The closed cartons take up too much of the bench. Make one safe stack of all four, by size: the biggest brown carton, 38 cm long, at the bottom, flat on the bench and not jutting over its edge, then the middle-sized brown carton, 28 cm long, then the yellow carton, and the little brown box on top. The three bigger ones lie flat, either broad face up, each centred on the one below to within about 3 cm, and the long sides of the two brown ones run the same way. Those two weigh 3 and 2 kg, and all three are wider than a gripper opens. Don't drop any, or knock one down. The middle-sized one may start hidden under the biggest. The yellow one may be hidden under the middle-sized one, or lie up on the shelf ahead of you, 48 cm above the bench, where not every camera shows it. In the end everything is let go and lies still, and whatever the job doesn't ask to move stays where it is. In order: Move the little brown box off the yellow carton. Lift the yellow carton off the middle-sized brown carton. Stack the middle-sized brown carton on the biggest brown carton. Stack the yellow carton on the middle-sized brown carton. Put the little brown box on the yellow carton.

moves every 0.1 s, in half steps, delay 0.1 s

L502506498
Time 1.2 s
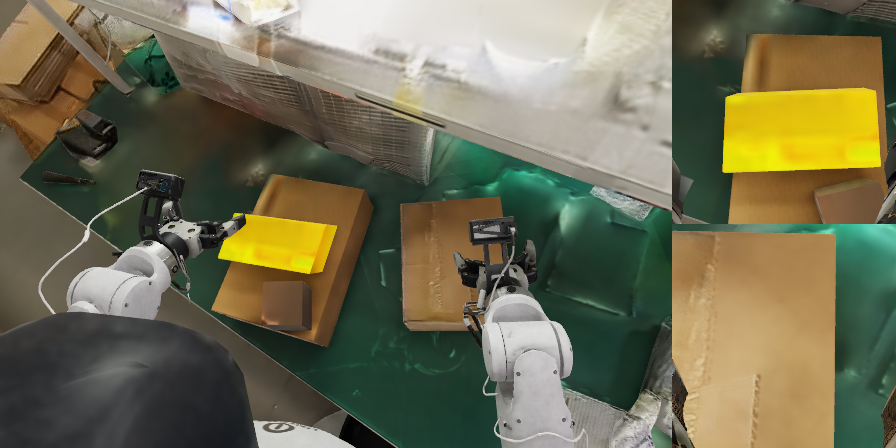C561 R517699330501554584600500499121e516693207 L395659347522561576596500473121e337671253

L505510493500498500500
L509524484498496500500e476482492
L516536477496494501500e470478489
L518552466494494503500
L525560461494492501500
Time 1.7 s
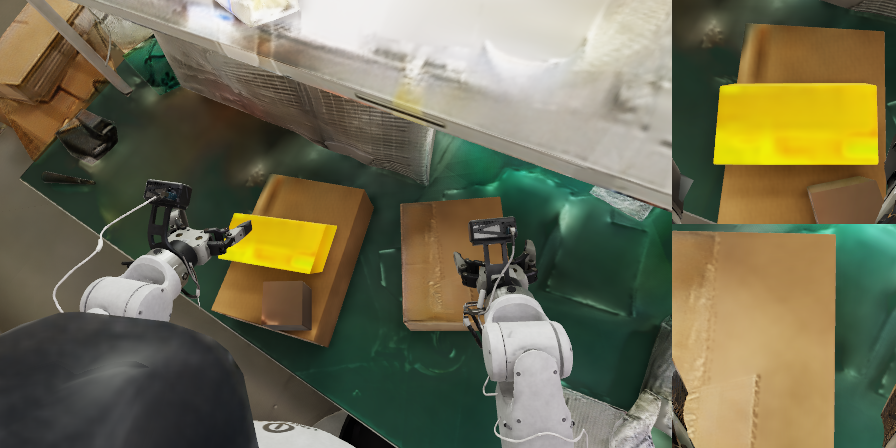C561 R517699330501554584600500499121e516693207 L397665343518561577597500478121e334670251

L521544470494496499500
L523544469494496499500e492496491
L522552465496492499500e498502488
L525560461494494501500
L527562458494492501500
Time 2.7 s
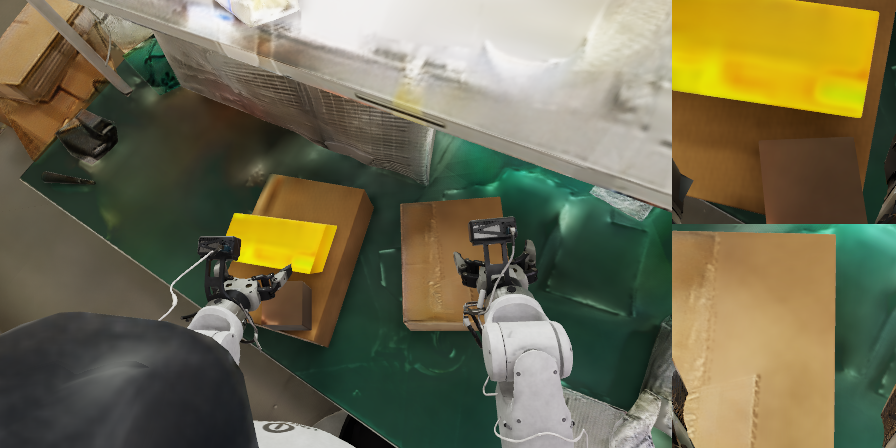C561 R517699330501554584600500499121e516693207 L407689328507567574600498492121e343679239

L512530479e539524456
L511524482498498500500e545528449
L507524484496496499500
L506522489
L504516491498498500500e538514462
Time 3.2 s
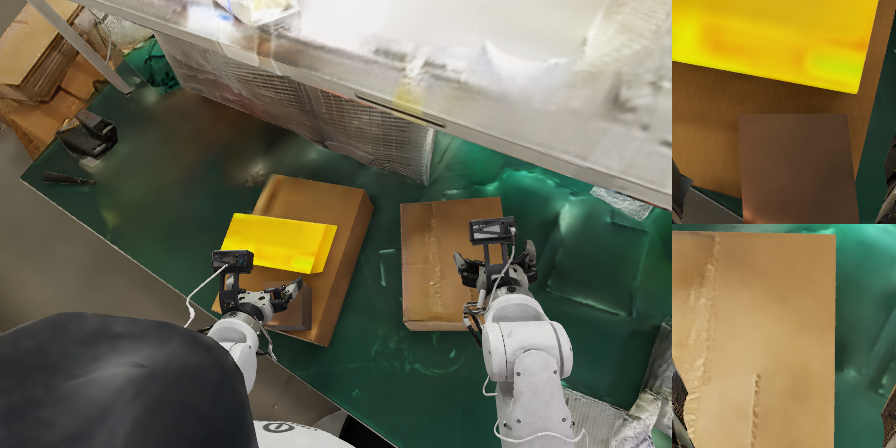C561 R517699330501554584600500499121e516693207 L410696323505569572600498495121e351684229

L504514491e546518453
L502514491498496498500
L501512494
L503510493498496500500e529506472
L505510493e535508467
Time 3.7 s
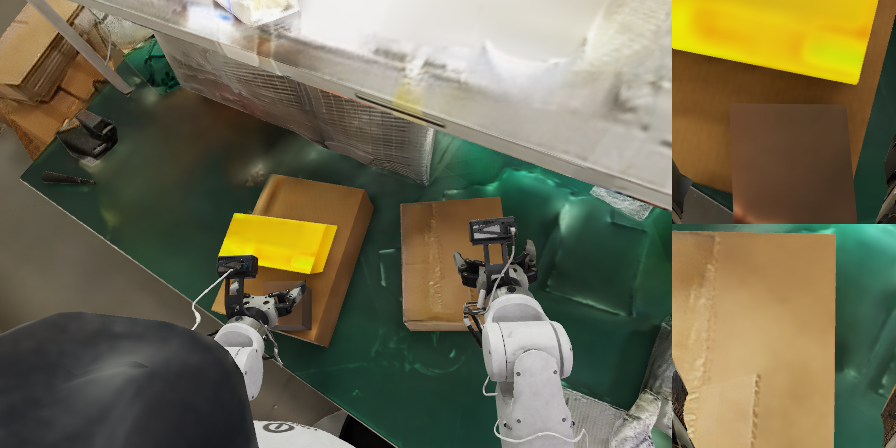C561 R517699330501554584600500499121e516693207 L410698322503569572600499497121e356685224

L503508493
L498504498
hold
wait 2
L498522502486498501500
L501542504473498499500
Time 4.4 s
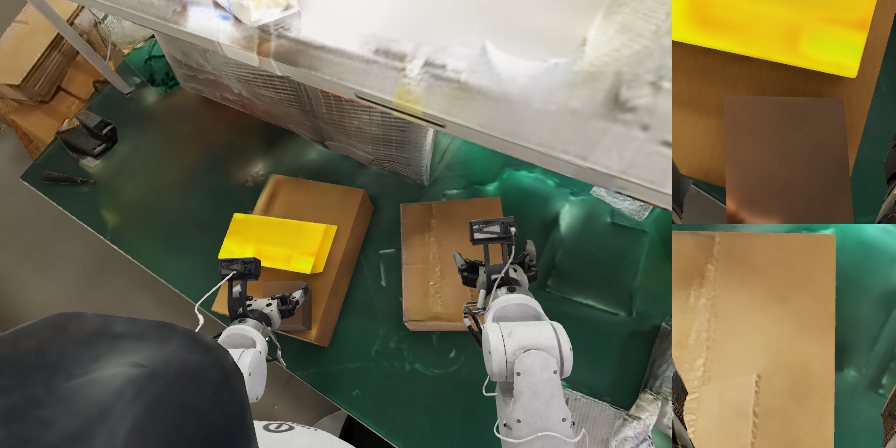C561 R517699330501554584600500499121e516693207 L411702321502573569600499498121e361687221

L502550510484498499500
L500550510e517502485
L500538500e516502477
L499528496
L500522502
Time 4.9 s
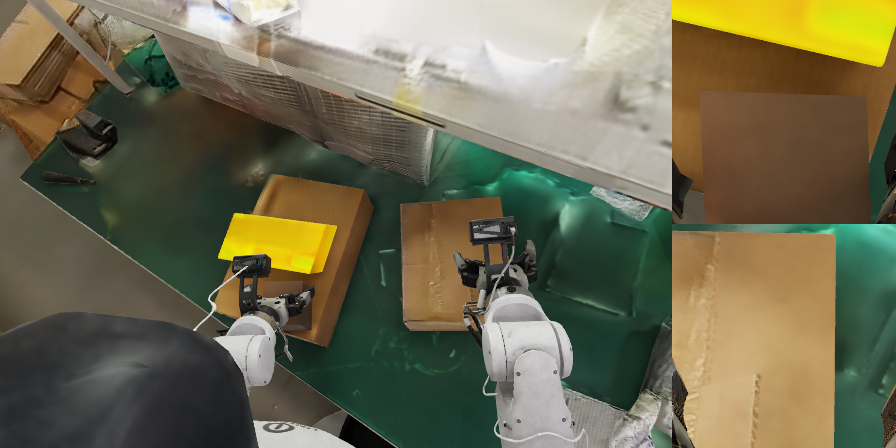C561 R517699330501554584600500499121e516693207 L411711323502577564600498499121e365688221

L500518500498500500460
L500508498498500500460
L498504498498500500460
L498506498498500500461
L500506498498500500462
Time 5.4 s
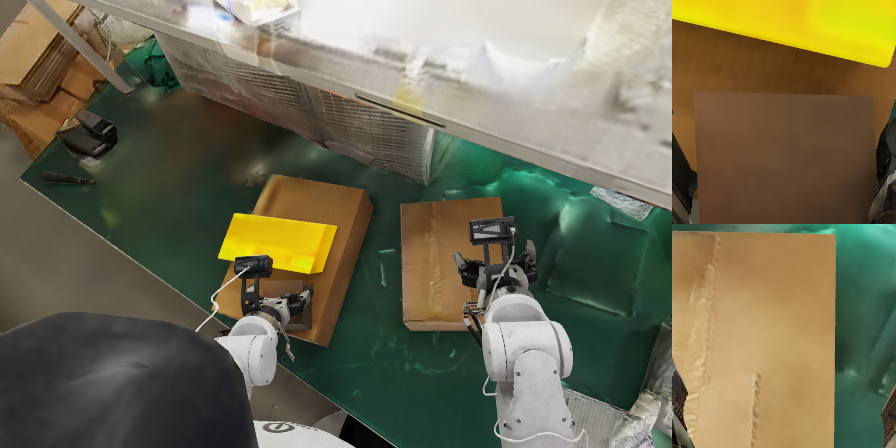C561 R517699330501554584600500499121e516693207 L411712323502577564600498499109e365688220

L500506498498500500462
L500496498
L500486498
L500462500
L501440504
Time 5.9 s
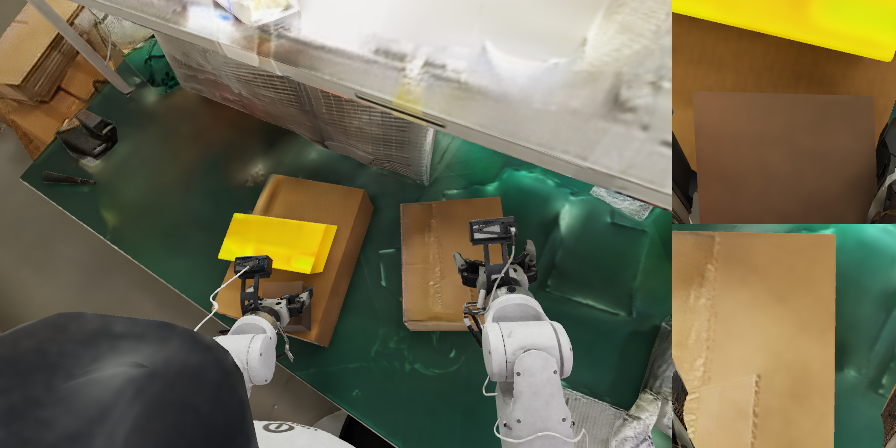C561 R517699330501554584600500499121e516693207 L411712322502579562600499499109e365688221

L503452507e521506504
L503476506e519504494
L500494502
L498494502
L500494502
